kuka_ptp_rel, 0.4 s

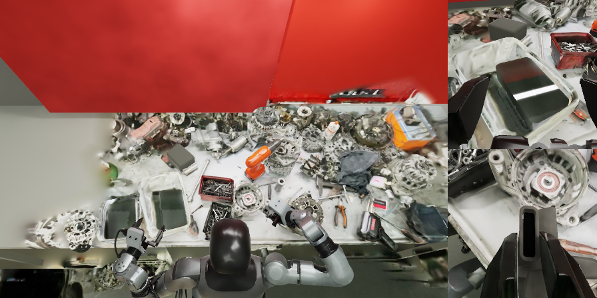R joints -138 -117 93 -38 92 64 35, 208 -152 161, 36 49 -79, 79 -62 -3, 16. L joints 8 45 98 -46 -35 87 -82, 154 287 183, 90 -32 -29, -33 -94 4, 82. Camera -81 43 1098, 52 -1 -85, 2 -100 2

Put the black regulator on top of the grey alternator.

R: PTP_REL {A1 5.86, A2 -3.32, A3 -3.75, A4 17.06, A5 -34.33, A6 -3.41, A7 33.88}
R: GRIP(0.0)
